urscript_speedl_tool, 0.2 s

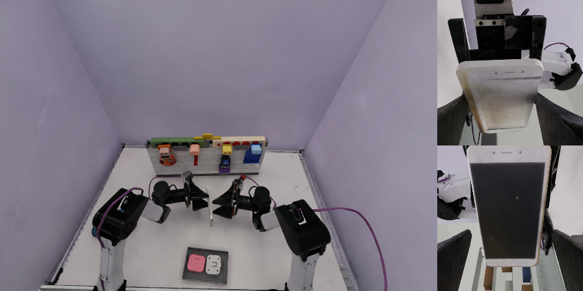R 10 729 353, -98 1 17, 0 100 -1, 86. L -30 730 381, 99 -6 14, -6 -100 0, 72. Camera 880, 2 72 69, 100 -3 0

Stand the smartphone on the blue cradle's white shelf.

speedl(in_tool([-0.001, -0.001, 0.013, 0.00, 0.00, 0.00]), a=5) # right
rq_move(0) # right
speedl(in_tool([0.000, 0.000, 0.000, 0.00, 0.00, 0.00]), a=5) # left
rq_move(166) # left
